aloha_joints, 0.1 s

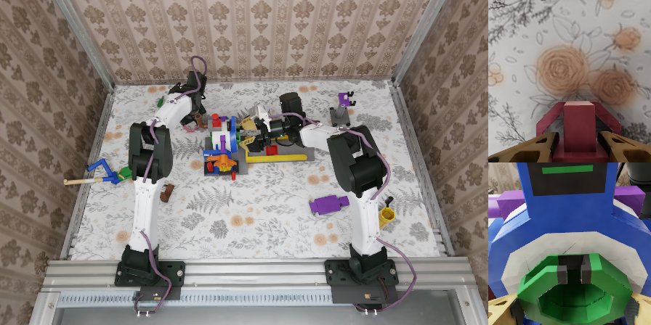R joints 23 125 80 12 -66 -29, 407 30 120, -4 97 -23, 100 3 -3, 62. L joints -12 141 120 -47 -22 -44, 558 240 32, 41 29 -87, 58 -82 0, 25. Camera -158 1 948, 49 3 -87, 0 -100 -3
[-0.213, 2.454, 2.090, -0.827, -0.388, -0.772, 0.27, 0.399, 2.178, 1.389, 0.212, -1.150, -0.507, 0.66]

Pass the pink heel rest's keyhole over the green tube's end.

[-0.216, 2.460, 2.099, -0.841, -0.399, -0.781, 0.00, 0.407, 2.179, 1.393, 0.224, -1.125, -0.516, 0.23]
